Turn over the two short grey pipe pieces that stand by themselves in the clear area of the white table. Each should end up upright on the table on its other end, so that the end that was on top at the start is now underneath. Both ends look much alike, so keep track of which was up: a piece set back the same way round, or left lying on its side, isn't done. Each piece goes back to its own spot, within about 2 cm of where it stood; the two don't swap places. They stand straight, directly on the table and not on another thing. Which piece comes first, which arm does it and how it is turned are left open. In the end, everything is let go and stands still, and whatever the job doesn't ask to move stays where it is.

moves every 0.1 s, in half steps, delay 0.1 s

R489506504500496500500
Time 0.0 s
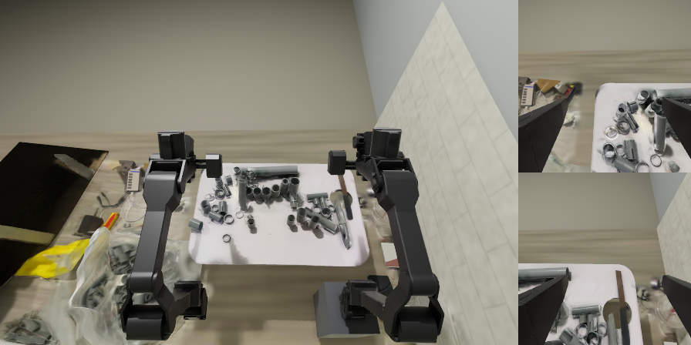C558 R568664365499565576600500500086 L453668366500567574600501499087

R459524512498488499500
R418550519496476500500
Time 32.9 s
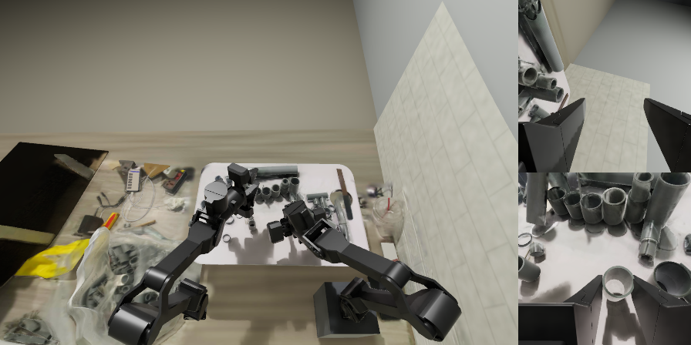C558 R523718342473572564594505534023 L499684362558520579496404527053

R502508501500498496500
R500508500500498496500
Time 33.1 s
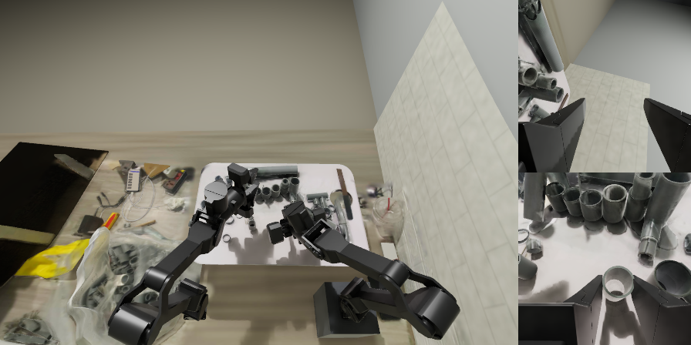C558 R523719342474572564594503534023 L499684362558520579496404527053

R500506500
R498506499501498498500
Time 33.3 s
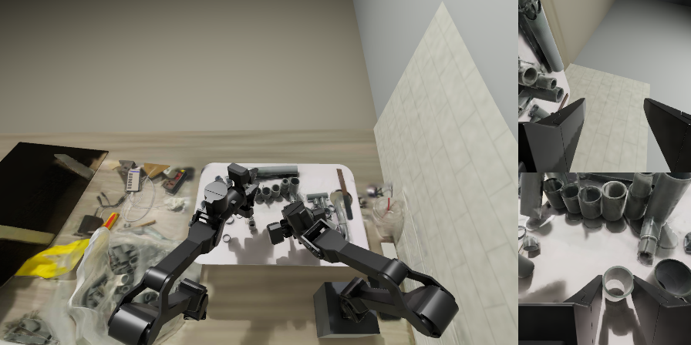C558 R523720341475573564594502535023 L499683362558520579496404527053

R502508501502498496500
R500504500
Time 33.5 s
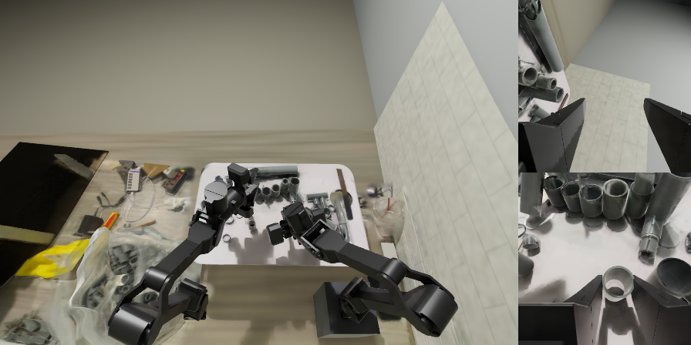C558 R523721342475573564593501535023 L499683362558519579496404527053

R500504500
R500506500
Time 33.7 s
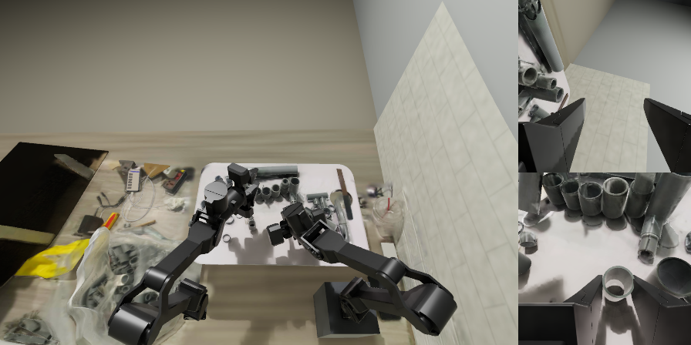C558 R523721342475573564593500536023 L499683362558519579496404527053

R500506500
R500506500
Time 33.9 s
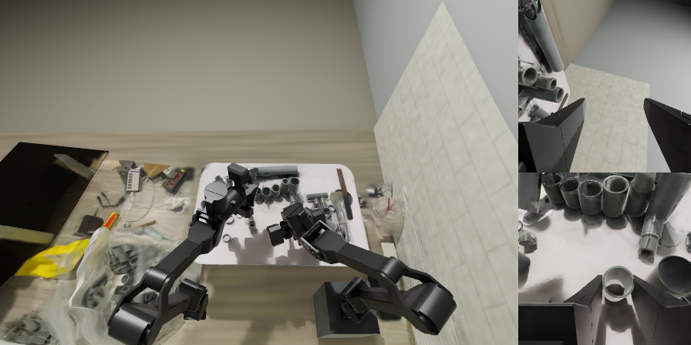C558 R523722341475573564593500536023 L499683362558519579496404527053

R499506502
R499506502
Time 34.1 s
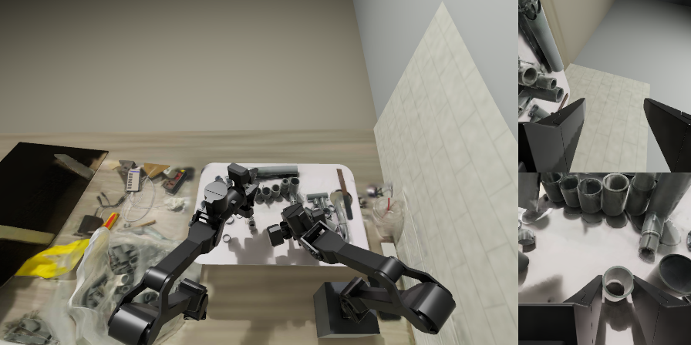C558 R523723341475573564593500536023 L499683362558519579496404527053

R500506500
R498504499
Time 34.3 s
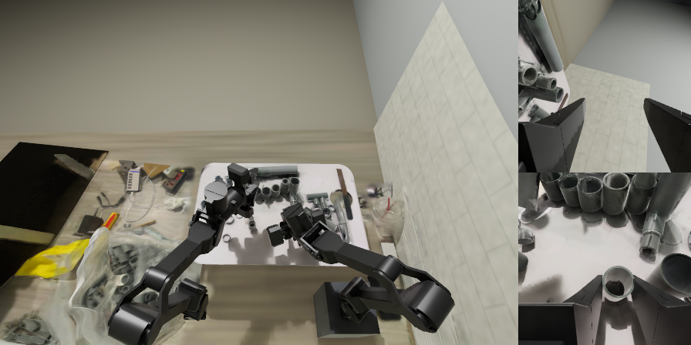C558 R523723342475573564593500536023 L499683362558519579496404527053

hold
hold
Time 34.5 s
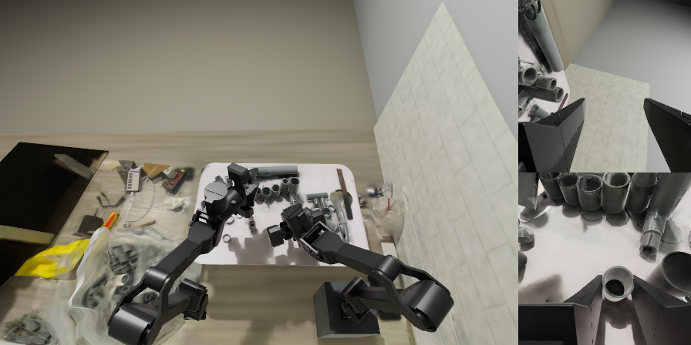C558 R523723341475573564593500536023 L499683362558519579496404527053

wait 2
R500500500500498500514
R500498500500498500511
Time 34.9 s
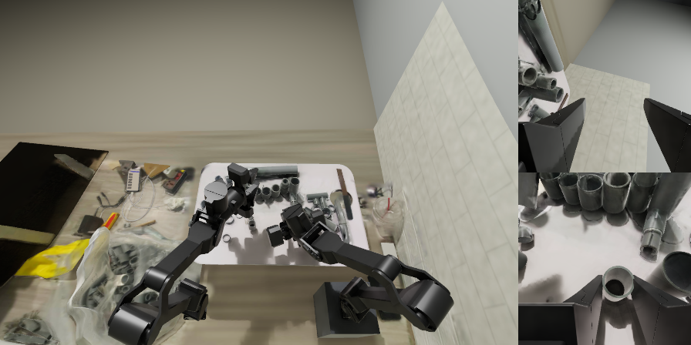C558 R523724341475573564593500536028 L499683362558519579496404527053

R500496500500500500505
R499492502
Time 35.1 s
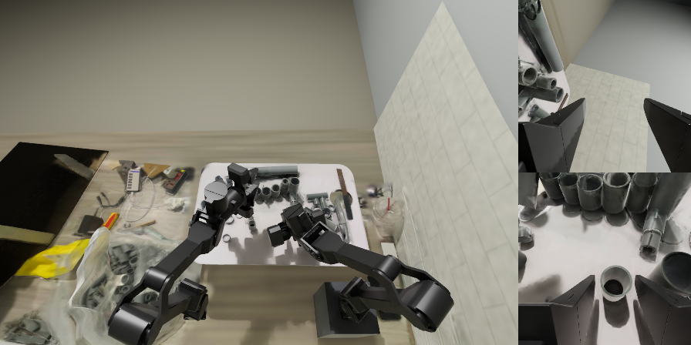C558 R523723341475573564593500536031 L499683362558519579496404527053

R499484502
R499476502
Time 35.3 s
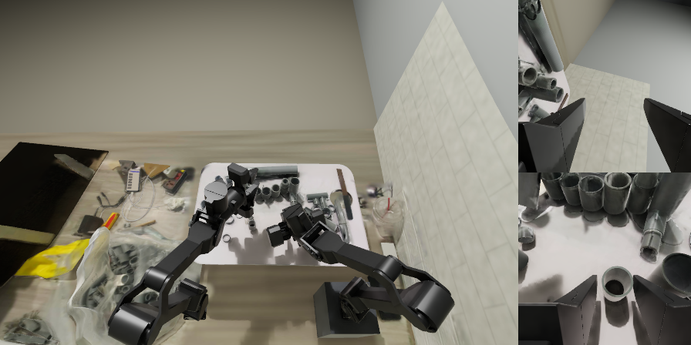C558 R523722342475573564593500536033 L499683362558519579496404527053

R502472501
R502472501
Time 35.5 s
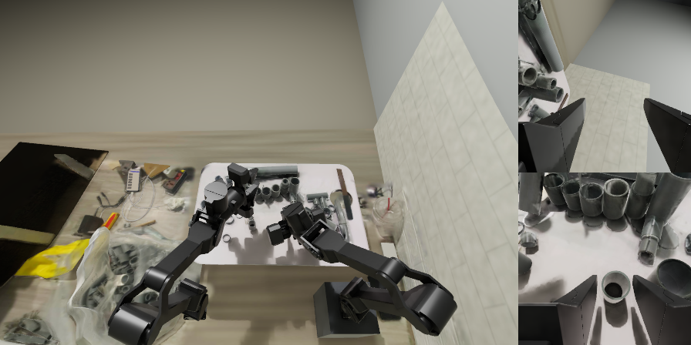C558 R523719342475573564593500536033 L499683362558519579496404527053

R501472503
R500472504
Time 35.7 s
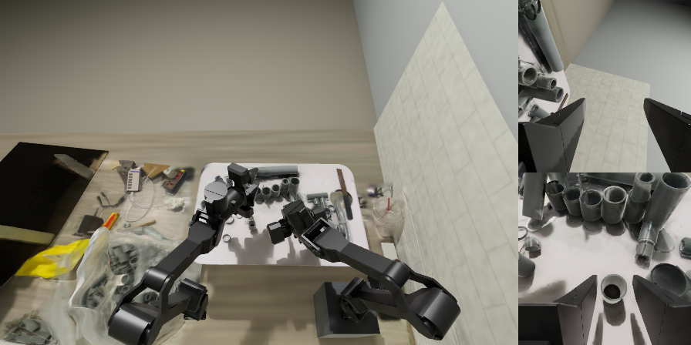C558 R523717342475573564593500536033 L499683362558519579496404527053

R503472503
R503472503
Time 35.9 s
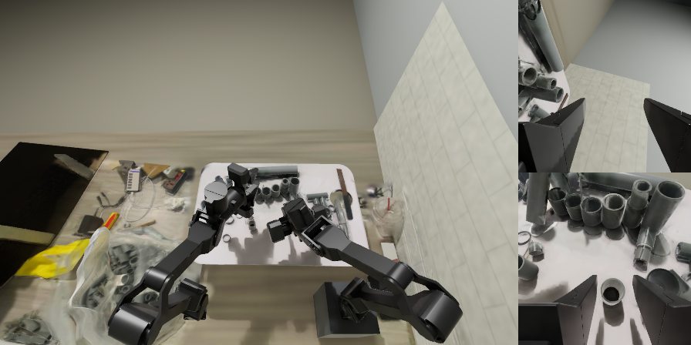C558 R523714342475573564593500536033 L499683362558519579496404527053

R501474503
R501478503
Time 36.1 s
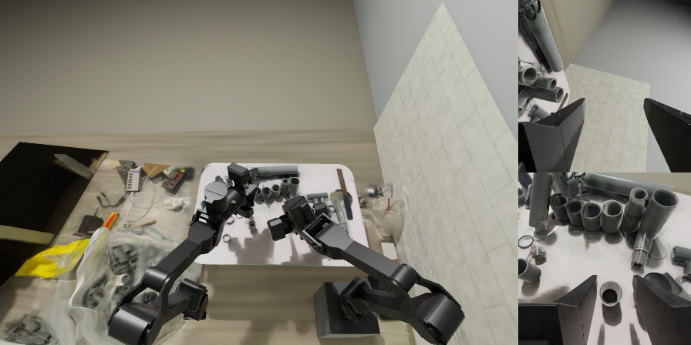C558 R523711343475573564593500536033 L499683362558519579496404527053

R499488502
R499496502
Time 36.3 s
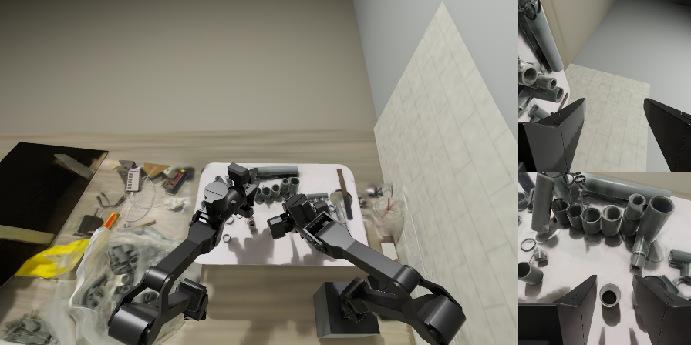C558 R523710343475573564593500536033 L499683362558519579496404527053

hold
hold
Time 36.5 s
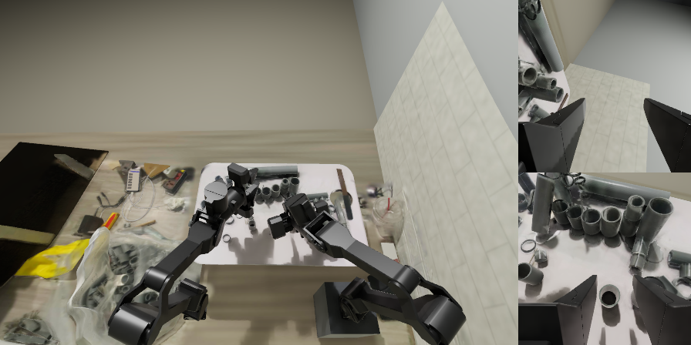C558 R523710343475573564593500536033 L499683362558519579496404527053

hold
hold
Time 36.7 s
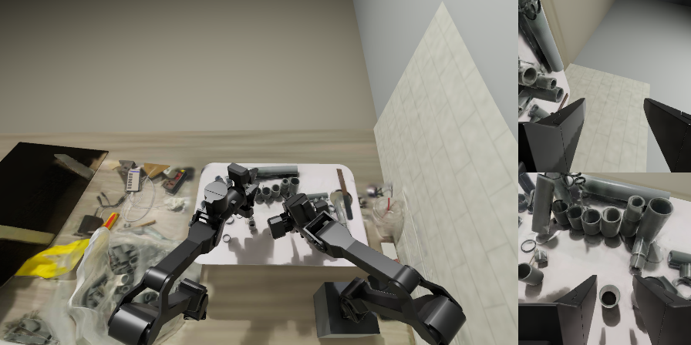C558 R523710343475573564593500536033 L499683362558519579496404527053

hold
hold
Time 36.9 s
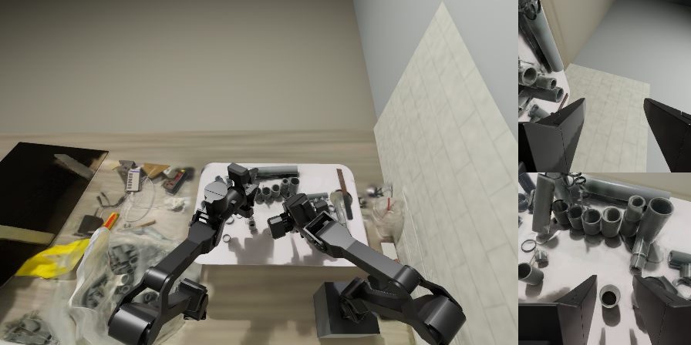C558 R523710343475573564593500536033 L499683362558519579496404527053

hold
hold
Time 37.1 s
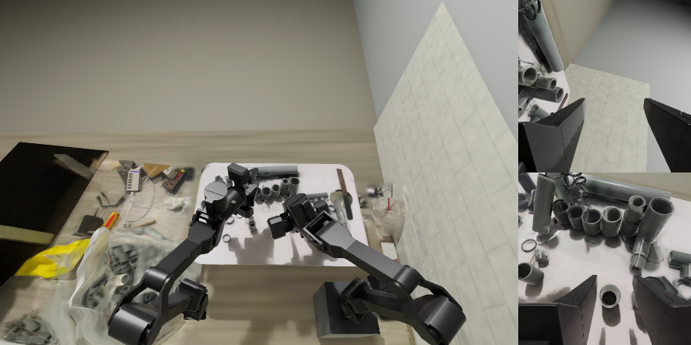C558 R523710343475573564593500536033 L499683362558519579496404527053

hold
hold
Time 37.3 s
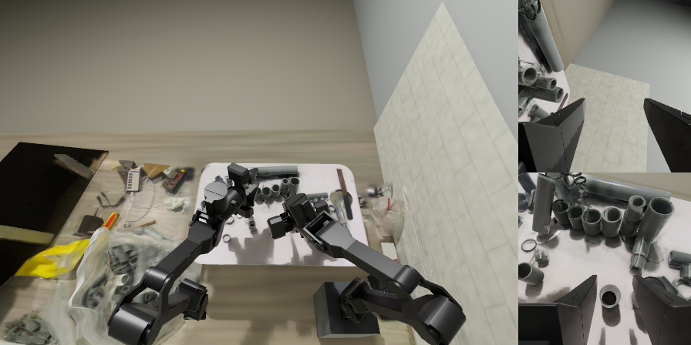C558 R523710343475573564593500536033 L499683362558519579496404527053

hold
hold
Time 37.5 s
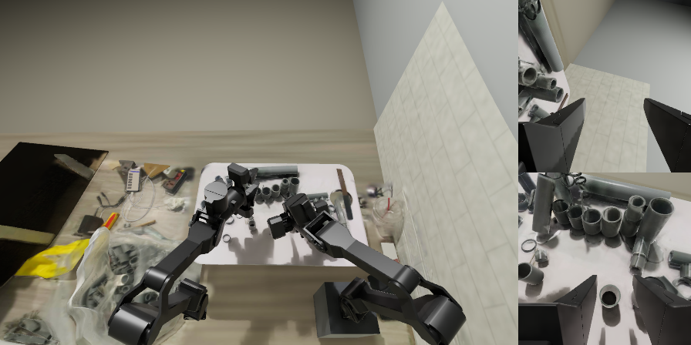C558 R523710343475573564593500536033 L499683362558519579496404527053

done
